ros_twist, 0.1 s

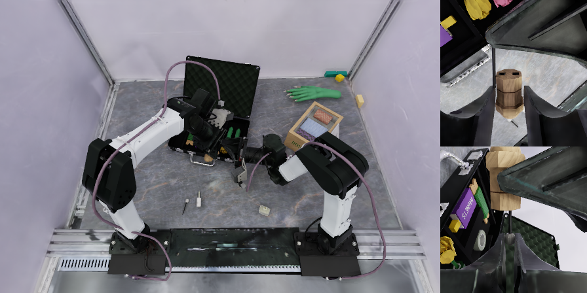R 321 28 112, 17 98 -9, 16 6 98, 10. L 285 66 121, 8 -43 -90, -67 -69 27, 30. Camera -112 15 859, 49 3 -87, 1 -100 -3

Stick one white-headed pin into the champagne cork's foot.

right_twist: {linear: {x: 0.007, y: -0.004, z: 0.000}, angular: {x: 0.00, y: 0.00, z: 0.00}}
right_gripper: {position: 0.000}
left_twist: {linear: {x: -0.001, y: -0.003, z: 0.003}, angular: {x: 0.00, y: 0.00, z: 0.00}}
left_gripper: {position: 0.000}
